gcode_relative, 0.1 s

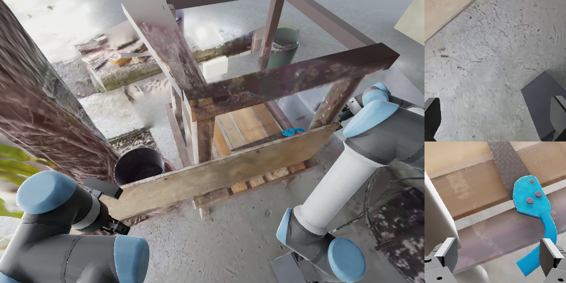R 507 -652 122, 17 61 -78, 92 -39 -10, 66. L 327 317 308, 1 0 -100, -64 -77 0, 85. Camera 95 100 941, 53 -22 -82, -37 -93 1

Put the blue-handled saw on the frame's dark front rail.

T1 G91 G1 X16.8 Y7.0 Z-8.3 A0.6 B-1.4 C2.6 S66.0
